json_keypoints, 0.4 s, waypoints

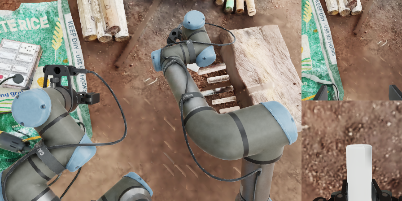R 681 -112 89, 0 0 -100, 87 -50 0, 34. L 374 250 423, 46 -3 -88, -2 -100 3, 87. Camera 72 -4 1212, 35 4 -94, 5 -100 -2
{"right": {"points": [681.0, -112.3, 209.1, 657.7, -98.6, 89.1, 704.6, -125.6, 89.1]}, "left": {"points": [318.7, 253.9, 529.6, 373.6, 196.3, 425.0, 375.2, 303.5, 421.9]}}

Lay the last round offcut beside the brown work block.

{"right": {"points": [720.4, -168.3, 206.6, 710.3, -169.3, 86.6, 730.4, -167.0, 86.6]}, "left": {"points": [318.7, 253.9, 529.7, 373.6, 196.3, 425.0, 375.3, 303.5, 421.9]}}
